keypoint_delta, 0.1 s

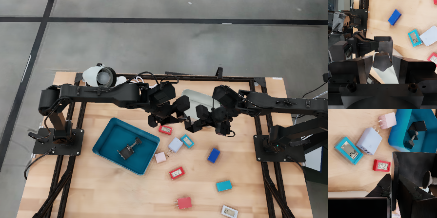R 141 863 334, -68 72 -12, -73 -69 3, 5. L 63 799 333, 70 71 -5, -71 69 -13, 35. Camera 1039, 0 91 42, 100 0 0

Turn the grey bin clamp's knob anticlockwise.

R501499490494497517502504517 L499500504521478474486515521
